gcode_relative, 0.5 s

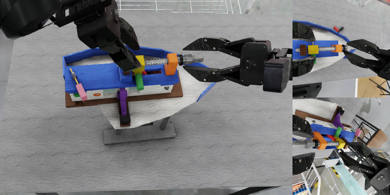R 491 -156 301, 34 83 -44, 75 5 66, 35. L 485 -43 321, 2 -50 -87, -100 -4 0, 36. Camera 153 3 867, 40 -10 -91, -6 -99 8

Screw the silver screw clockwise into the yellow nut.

T1 G91 G1 X-0.4 Y-2.5 Z-3.7 A6.4 B-37.5 C11.2 S35.4
T2 G91 G1 X0.0 Y0.0 Z0.0 A0.0 B0.0 C0.0 S36.2
